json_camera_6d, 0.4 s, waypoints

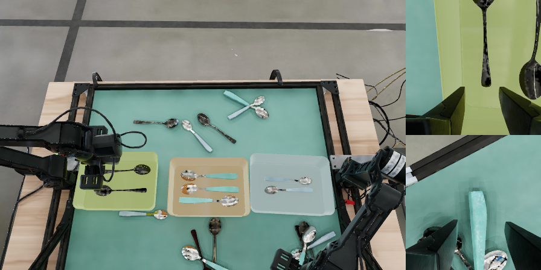R 267 399 861, -3 50 86, -88 -42 21, 40. L -315 86 974, 4 30 95, 0 95 -30, 30. Camera 1016, -2 -42 -91
{"right": {"position": [0.267, 0.399, 0.861], "rotation": [-0.465, 0.758, -0.457, -0.885, -0.417, 0.208], "gripper": 0.040}, "left": {"position": [-0.315, 0.086, 0.974], "rotation": [0.999, -0.012, -0.035, 0.001, 0.954, -0.299], "gripper": 0.030}}

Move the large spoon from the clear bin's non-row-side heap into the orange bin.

{"right": {"position": [0.267, 0.405, 0.869], "rotation": [-0.459, 0.763, -0.456, -0.888, -0.412, 0.203], "gripper": 0.041}, "left": {"position": [-0.315, 0.086, 0.974], "rotation": [0.999, -0.013, -0.036, 0.001, 0.954, -0.300], "gripper": 0.030}}
